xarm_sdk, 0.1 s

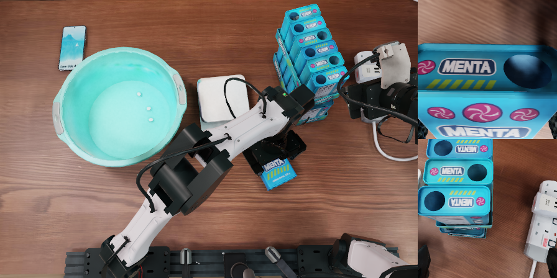R 343 -271 237, 60 18 -78, 28 -96 0, 88. L 233 -112 30, -30 -15 -94, 43 -90 0, 88. Camera 25 43 903, 30 1 -95, -1 -100 -2
right.set_servo_cartesian([342.7, -271.1, 237.1, -179.8, -38.8, 16.2])
right.set_gripper_position(845)
left.set_servo_cartesian([233.5, -111.6, 30.1, 179.7, 19.7, 25.5])
left.set_gripper_position(849)

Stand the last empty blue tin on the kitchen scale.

right.set_servo_cartesian([342.7, -271.1, 237.2, -179.9, -38.8, 16.1])
right.set_gripper_position(850)
left.set_servo_cartesian([229.5, -106.8, 20.9, 181.1, 20.0, 25.9])
left.set_gripper_position(850)
